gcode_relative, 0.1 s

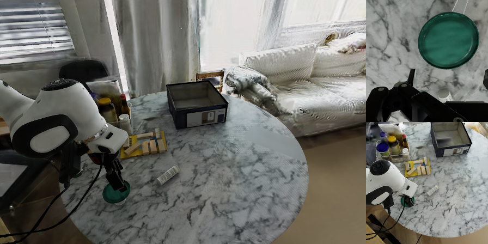R 438 -159 96, 14 -10 -98, 50 87 -2, 89. Camera 230 -571 602, 65 51 -57, 60 -80 -2

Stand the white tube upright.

G91 G1 X12.6 Y-4.5 Z0.9 A0.7 B1.9 C1.4 S89.0
